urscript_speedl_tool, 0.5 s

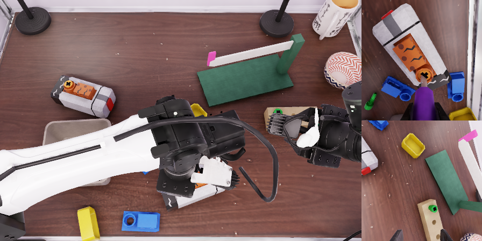R 222 513 224, -40 77 50, 22 -45 86, 41. L 1 584 146, 2 100 0, -19 1 -98, 22. Camera 723, 0 90 43, 100 0 0

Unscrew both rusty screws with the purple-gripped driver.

speedl(in_tool([0.001, 0.001, 0.000, 0.00, 0.00, 0.00]), a=5) # right
rq_move(144) # right
speedl(in_tool([0.000, 0.000, 0.002, 0.00, 0.00, 0.00]), a=5) # left
rq_move(255) # left
